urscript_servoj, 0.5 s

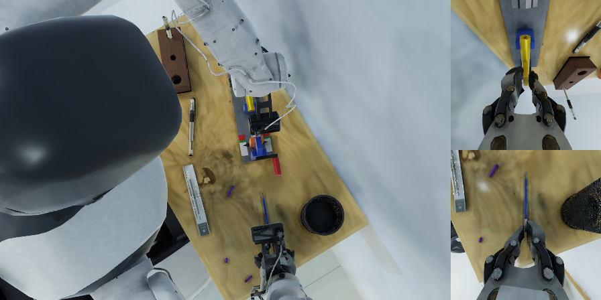R joints -85 -13 40 -105 -60 -22 3, 246 -252 30, 24 59 -77, 93 -36 1, 4. L joints -9 -84 41 -83 20 -28 -53, 386 91 91, 7 20 -98, -93 36 1, 10. Camera 155 -197 1359, 8 14 -99, 86 -51 0
servoj([-1.4795, -0.2213, 0.7005, -1.8347, -1.0447, -0.3802, 0.0602]) # right
rq_move(247) # right
servoj([-0.1621, -1.4687, 0.7110, -1.4424, 0.3530, -0.4817, -0.9317]) # left
rq_move(234) # left

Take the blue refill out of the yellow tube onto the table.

servoj([-1.4761, -0.2623, 0.6908, -1.7862, -1.0737, -0.3895, 0.0449]) # right
rq_move(255) # right
servoj([-0.1598, -1.4681, 0.7126, -1.4468, 0.3516, -0.4811, -0.9357]) # left
rq_move(255) # left
